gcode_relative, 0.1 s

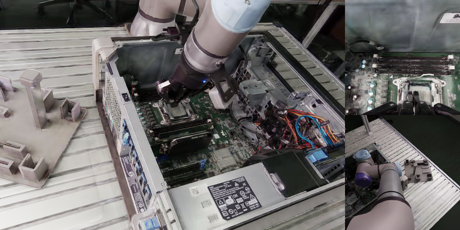R 334 -70 62, -26 0 -97, -1 100 0, 0. Camera 696 -316 491, -55 39 -74, 36 91 21

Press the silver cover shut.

G91 G1 X-0.3 Y-0.6 Z-1.1 A0.0 B0.0 C0.0 S0.0
